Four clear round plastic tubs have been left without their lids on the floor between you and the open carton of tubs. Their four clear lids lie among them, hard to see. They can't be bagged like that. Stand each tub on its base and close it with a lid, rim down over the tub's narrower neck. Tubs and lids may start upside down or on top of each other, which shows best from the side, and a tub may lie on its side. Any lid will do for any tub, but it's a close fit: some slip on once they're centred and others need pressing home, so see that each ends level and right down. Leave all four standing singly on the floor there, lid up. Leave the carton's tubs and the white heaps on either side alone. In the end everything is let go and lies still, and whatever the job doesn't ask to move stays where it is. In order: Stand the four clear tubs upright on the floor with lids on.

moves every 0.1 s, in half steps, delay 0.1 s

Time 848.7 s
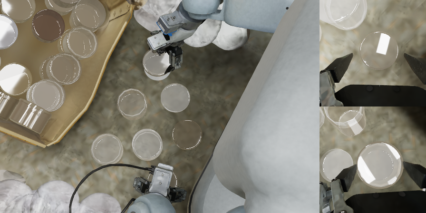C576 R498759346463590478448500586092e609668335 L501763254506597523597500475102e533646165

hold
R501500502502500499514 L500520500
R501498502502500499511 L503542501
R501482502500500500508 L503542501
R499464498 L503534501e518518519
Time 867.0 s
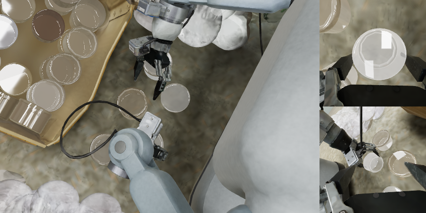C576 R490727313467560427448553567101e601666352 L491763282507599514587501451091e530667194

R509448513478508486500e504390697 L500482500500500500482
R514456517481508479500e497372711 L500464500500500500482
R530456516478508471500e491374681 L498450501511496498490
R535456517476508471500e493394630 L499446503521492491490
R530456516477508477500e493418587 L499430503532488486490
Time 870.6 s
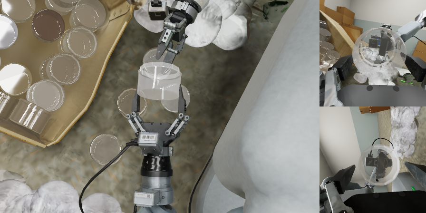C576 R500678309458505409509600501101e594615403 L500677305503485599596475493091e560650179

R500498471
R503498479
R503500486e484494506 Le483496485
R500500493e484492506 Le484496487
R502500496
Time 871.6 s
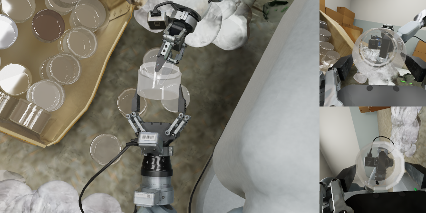C576 R500678305458504409509600501093e592615404 L500677305503484599596474493091e558650177

R499500498500500500481
L499500498500500500514
L500500500500500500511
L500500500500500500509
hold
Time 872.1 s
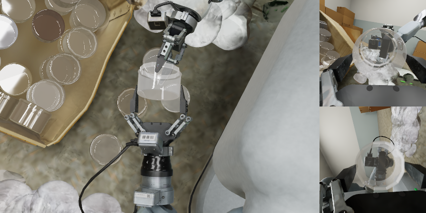C576 R500677305458504409509600501093e592615404 L500677305503484599596474493099e558649177

hold
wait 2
R502500518 L498500475
R503500537 L497502452
R500528522514498503490 L496508450489500502500
R497552495527494504490 L496510462481500503500
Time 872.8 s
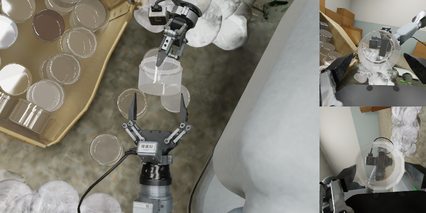C576 R500678308459506409509600502093e592614404 L499677300503485599596475493101e558646173

R496570472538490506490 L489506455472500504500
R495582460546488508490 L484510443463500506500
R497584456547488509490e462510501 L478516438458500509500
R497584456547488509490 L474518440458500509500
R499588455548488507490 L471520442460500508500
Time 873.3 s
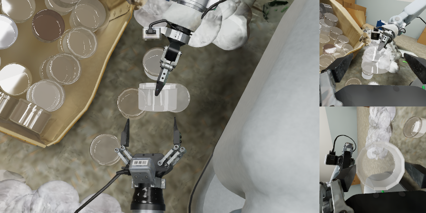C576 R499700301465539415501591541093e585617404 L495681287503516599598478500101e557632161

R498586453548488507490 L470520443460502508500
R499584452548486507490 L468520442460502508500
R499584452546486508490 L468520442458500509500
R501586451546488508490e447572461 L470522443458500509500
R502590453548488507490e447584446 L471520445461502509500
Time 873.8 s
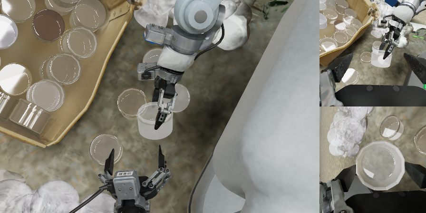C576 R497727291469575441488558581093e568629397 L486689270501555583599487507101e551619152

R501588451548488507490 L468520445460500508500
R496590455548488507490 L468522445460500508500
R501590458545488506490 L477520458467502508500
R503588464545488506490e450578403 L484522469470502506500
R504578478538490503490e470564415 L491528482472500504500
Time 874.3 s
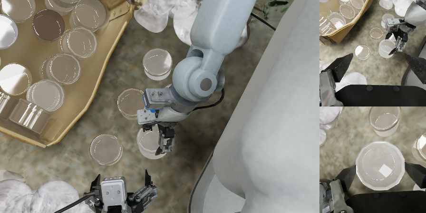C576 R495749281467591475476517596093e553647380 L479695257497580560599496510101e542614148

R506566484530494502490 L494530492474500505500
R502550499524496503490 L502522499485502503500
R504538499516496502490 L504514502491502501500
R503522505507498500490 L502508499e475492495
R501508504 Le485490496
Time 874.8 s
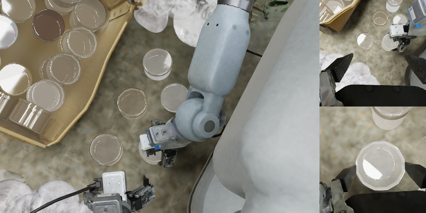C576 R496759278466593489472501596093e548656366 L478700256495587549599500510101e534614147

R499504506
R499502506
R499502506
R501502504
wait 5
R500506500500500500508
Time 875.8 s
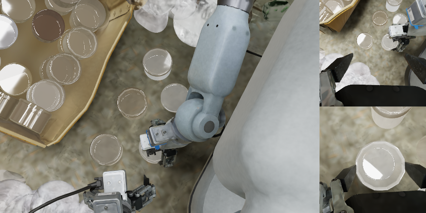C576 R496760279466594490472500596093e548657366 L479700256495587548599500510101e532613146

R500510500
R502512499
R499510496
R501508494
R501504494
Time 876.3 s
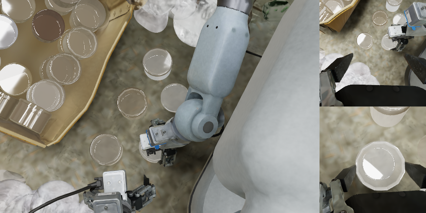C576 R496762279466594490472500596093e548657366 L479700256495587548599500510101e532613146

R502502496
hold
hold
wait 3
R500500500500500500514
R500500500500500500510
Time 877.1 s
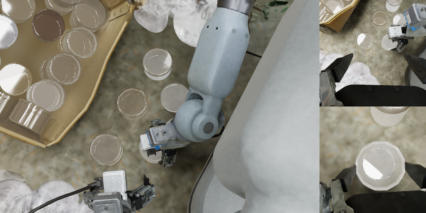C576 R496763279466594490472500596094e548657365 L479700256495587548599500510101e532613146

R500490500500500500507
R500480500
R500466500
R498456501
R497446499
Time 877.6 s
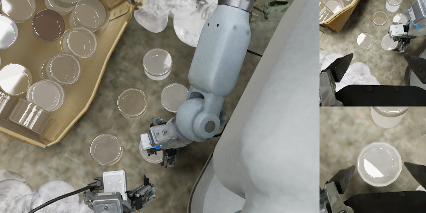C576 R497759279466594491472500596101e548656367 L479700256495587548599500510101e532613146

R496440498
R508464526500504500500
R521494553500508500500
R540514593500514500500
R550516608500516500500
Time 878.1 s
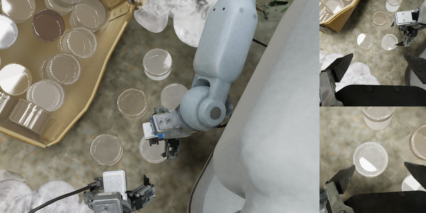C576 R499751287465594492476500597101e553652374 L479700256495587548599500510101e532613146

R557520618502518499500
R554518613500518500500e594466555
R548520598501516497500e589472539
R540520582501516497500
R519522550498512501500
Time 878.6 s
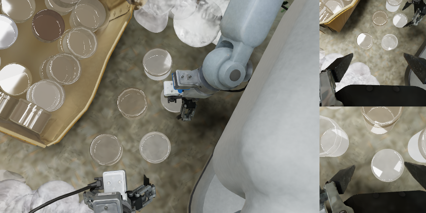C576 R512757315465594498491499600101e572645388 L479700256495587548599500510101e532613146

R514530532500508500500
R507530517
R502526511502504499500
R501514504
R501504502e509506496
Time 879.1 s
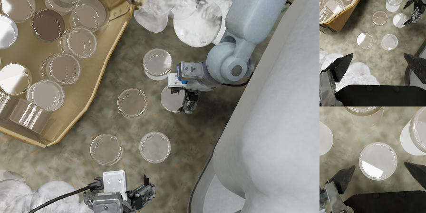C576 R514763320465594500497499600101e576644388 L479700256495587548599500510101e532613146

Re511502498
hold
hold
hold
R497504502 L501498502503500501500
R494506502 L501496502
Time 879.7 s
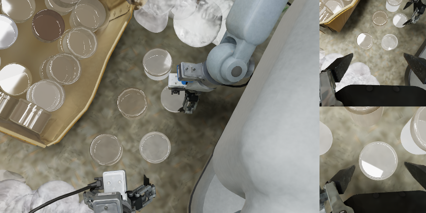C576 R514764321465594500497499600101e577645388 L479700257495587549600500510101e533612146

R493518500 L500494500505502497500
R493528500 L498488501509504496500e497482495
R494530502 L496488498512504497500e498478494
R497526502 L499488498512506497500
R497518499 L498488501514506496500
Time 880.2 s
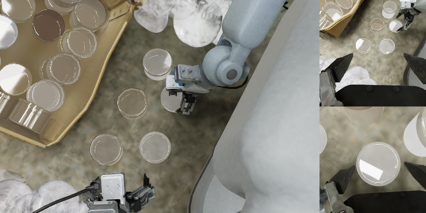C576 R513769321465594500497499600101e575647386 L479697257499583556600497506101e533610146

R497512499 L498488504516506494500
R499506498 L499490506516504494500
L497490507516504494500
R501500497498502501471 L498490511517506496500
R501500497498502501471 L496492512515506497500
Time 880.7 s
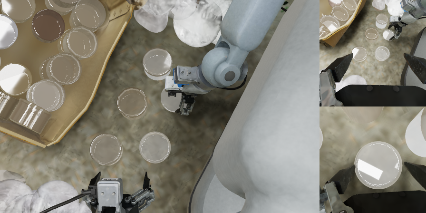C576 R513771321465594500498499600098e575648385 L480694260507574567600491499101e534610146

R500500500500500500480 L502494513516506494500
R501500502500500500483 L504496517516506494500
R501482502500500500483 L502498518516506494500
R500464500500500500483 L503498519516506494500
R497456495489502502490 L502498518516506494500
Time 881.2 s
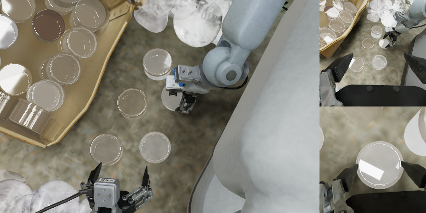C576 R513769321465594500498499600090e576646386 L481692264514563576599487492101e530613146

R493454490476506504490e542468527 L503498519516506494500
R490444492466510506490e557454534 L503498519516506494500
R486432486457512507490 L503498519516506494500
R479428480453512509490 L503498519517506496500
R474428479453512509490 L503498519517506496500
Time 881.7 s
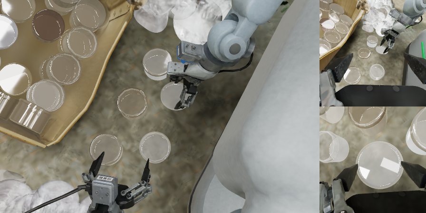C576 R512756317461589476504528596090e586637393 L483690270522551583597485484101e526618148

R474430476455512508490 L503498519516506494500
R474432479458512509490 L502498521516506494500
R476432478455512508490e537484502 L502498521517506493500
R478434478455512508490e537490497 L502496521517506493500
R479438483457514507490 L502498521516504494500
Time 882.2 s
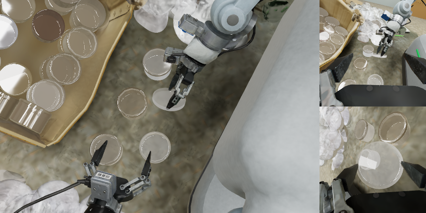C576 R506737309451568446509566575090e595629397 L484689275530536588595483475101e521625151

R479438480456512506490 L502498521517504496500
R479438480454512507490 L506500520516506494500
R481440482457512507490 L503502519516506494500
R482442481457512507490 L503502519518506495500
R478438478454512507490e513528479 L503502519517506493500
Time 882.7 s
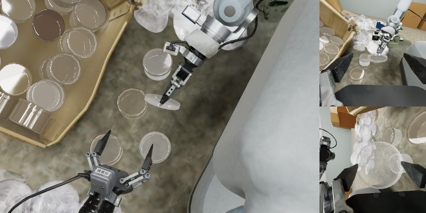C576 R501719303440537429510591539090e599630395 L486688280537522590593482467101e519634156

R480440477456512506490e512534475 L503504519514504496500e480526521
R478440478454512507490 L502504518514504496500e477518516
R482438476454512507490 L506506513511504495500
R480440477456512506490 L504506514511504498500
R483450475461510507490 L505504511511504498500
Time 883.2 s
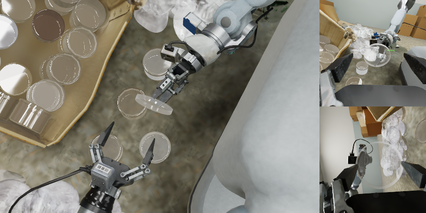C576 R495702296431501427505600497090e599638390 L488689284541509591590483460101e515640161

R483462475466508506490 L502502511508502497500e474504508
R483472475469508504490 L501504509506502498500e469494501
R481476472471508503490e498548453 L503506505504502499500
R487484477478506503490e501538461 L502504503
R488492486485504503490 L501502502502500499500
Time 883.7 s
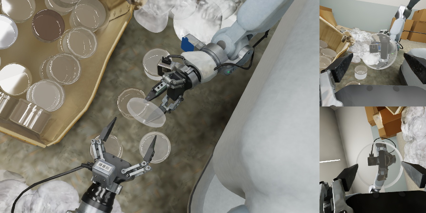C576 R491692289427477436499594467090e598649381 L488689286543503590589484458101e512642163

R493500497493502500490 Le482492498
Le482492498
hold
hold
hold
